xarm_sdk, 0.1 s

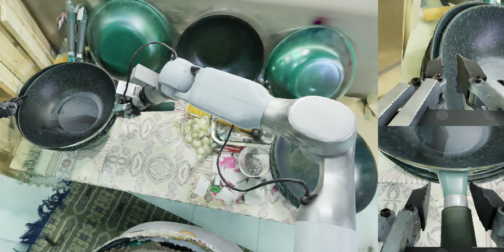R 476 291 156, -5 69 -73, 100 7 -1, 43. L 458 626 157, 83 -10 -55, 8 -96 28, 16. Camera 131 -7 939, 39 7 -92, 19 -98 0
right.set_servo_cartesian([476.3, 290.9, 156.3, -179.2, -43.4, 93.3])
right.set_gripper_position(398)
left.set_servo_cartesian([457.6, 626.3, 156.9, 152.5, -52.0, 26.9])
left.set_gripper_position(151)

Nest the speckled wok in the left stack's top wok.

right.set_gripper_position(409)
left.set_servo_cartesian([457.5, 626.2, 156.7, 152.5, -52.0, 26.9])
left.set_gripper_position(160)
